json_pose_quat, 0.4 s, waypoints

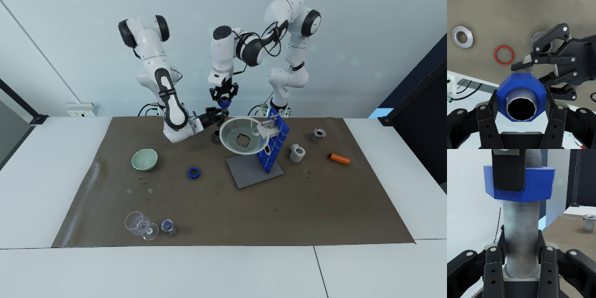R 288 2 194, -51 86 7, 86 51 -3, 37. L 293 -3 265, -11 5 -99, 26 -96 -8, 60. Camera 1044 -33 878, -59 3 -81, 2 100 2
{"right": {"position": [0.288, 0.002, 0.194], "rotation": [0.642, -0.348, -0.586, -0.352], "gripper": 0.037}, "left": {"position": [0.293, -0.003, 0.265], "rotation": [0.031, -0.990, -0.131, 0.052], "gripper": 0.060}}

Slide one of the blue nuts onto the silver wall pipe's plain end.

{"right": {"gripper": 0.000}, "left": {"position": [0.292, -0.002, 0.258], "rotation": [0.033, -0.989, -0.131, 0.053], "gripper": 0.025}}
